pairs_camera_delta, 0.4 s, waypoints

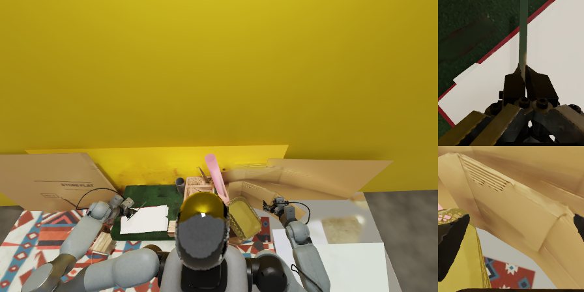R 308 314 1215, -18 -28 94, 98 -17 13, 92. L -522 411 1284, 24 30 92, 81 46 -36, 4. Camera 1322, 0 -62 -79

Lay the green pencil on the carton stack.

L: position x=+28 y=+26 z=-6 rotation rx=+0.2 ry=+3.9 rz=+4.4 grip=-4
